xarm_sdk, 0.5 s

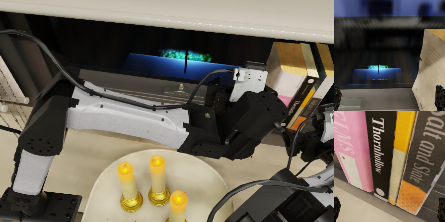R 225 -350 160, 87 34 -34, 36 -93 -1, 94. L 232 -171 287, 99 -10 -9, -10 -99 -1, 93. Camera -217 -57 683, 66 8 -75, 12 -99 0
right.set_servo_cartesian([224.6, -350.0, 160.4, -178.7, -69.9, 20.0])
right.set_gripper_position(849)
left.set_servo_cartesian([232.2, -170.9, 287.1, -171.9, -84.8, -13.9])
left.set_gripper_position(844)

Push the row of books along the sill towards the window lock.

right.set_servo_cartesian([253.0, -352.8, 152.8, -186.8, -78.7, 32.2])
right.set_gripper_position(850)
left.set_gripper_position(850)
